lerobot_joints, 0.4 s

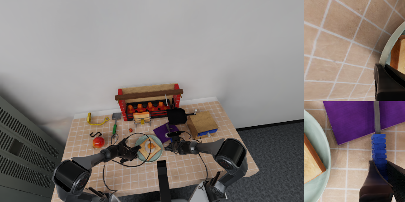R joints 43 94 -34 -49 22 83, 254 -136 34, 44 4 -89, 11 -99 1, 18. L joints -32 89 -33 -34 20 -31, 216 108 40, 19 -36 -92, 42 -81 40, 3. Camera -121 14 939, 65 -4 -76, -10 -99 -3
{"right_j1.pos": 43.1, "right_j2.pos": 94.0, "right_j3.pos": -33.6, "right_j4.pos": -49.5, "right_j5.pos": 22.1, "right_j6.pos": 82.9, "right_grip.pos": 19, "left_j1.pos": -32.3, "left_j2.pos": 89.3, "left_j3.pos": -33.1, "left_j4.pos": -33.7, "left_j5.pos": 20.2, "left_j6.pos": -31.1, "left_grip.pos": 3}

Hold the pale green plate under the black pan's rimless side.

{"right_j1.pos": 42.9, "right_j2.pos": 94.5, "right_j3.pos": -32.9, "right_j4.pos": -50.0, "right_j5.pos": 21.8, "right_j6.pos": 84.1, "right_grip.pos": 0, "left_j1.pos": -32.4, "left_j2.pos": 90.9, "left_j3.pos": -32.9, "left_j4.pos": -34.3, "left_j5.pos": 19.9, "left_j6.pos": -30.7, "left_grip.pos": 0}
